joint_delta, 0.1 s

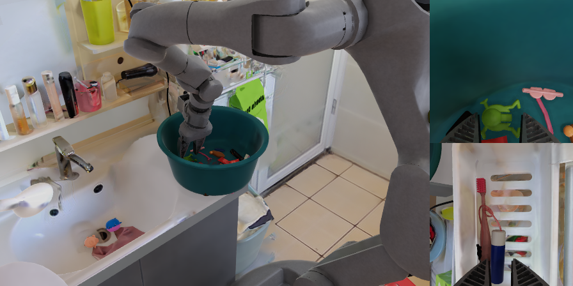R joints 75 -50 -126 -118 39 -46 27, 655 -148 391, 57 14 -81, 81 9 58, 23. L joints -36 31 129 -98 -137 3 44, 539 97 39, 35 -4 -94, -10 -100 0, 45. Base. Camera -432 742 876, 65 -51 -57, -62 -79 0

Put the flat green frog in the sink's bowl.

R545473498458504482526501 L514484500534501508489492
